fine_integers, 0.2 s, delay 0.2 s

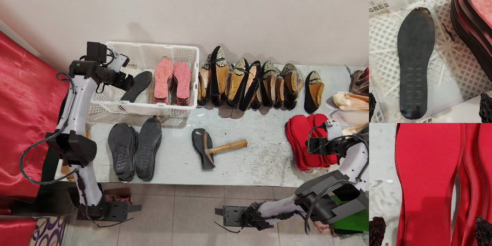R 301 -589 123, 41 2 -91, 10 -99 3, 83. L 534 252 196, 46 -24 -85, -41 -91 4, 92. Camera 39 -24 916, 38 0 -92, 4 -100 1
30058,-58919,12316,30633,1640,6554,8253,53360,25191,19645,28255,-5899,7853,9248

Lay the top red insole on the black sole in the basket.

30313,-58430,11484,31005,1699,6856,8130,52076,26483,21657,28676,-5721,8079,9384
